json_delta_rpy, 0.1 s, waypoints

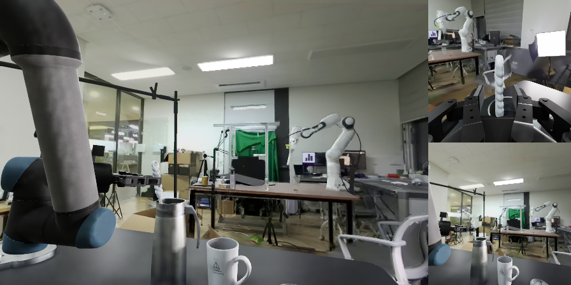R 557 74 288, 80 -59 -9, -60 -80 0, 40. Camera 91 -325 350, 91 41 8, 41 -91 1

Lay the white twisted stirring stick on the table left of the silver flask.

{"arm": {"position": {"x": 4.9, "y": -3.0, "z": -2.1}, "rotation": {"roll": -0.2, "pitch": -0.5, "yaw": -0.4}, "grip": 0.00}}
